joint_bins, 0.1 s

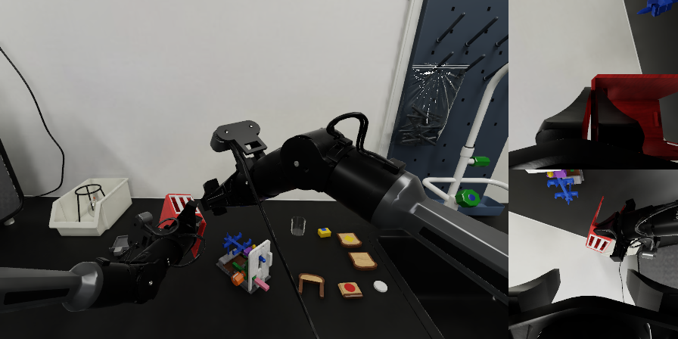R joints 40 105 -110 0 46 0, 397 29 316, 65 51 -56, -63 77 -3, 85. L joints -24 108 -58 -19 -37 -60, 496 127 182, 98 -17 -10, -4 32 -95, 4. Camera -1 -16 531, 92 0 -39, 0 -100 0

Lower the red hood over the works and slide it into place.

128 128 128 128 128 128 255 123 130 132 120 116 121 0
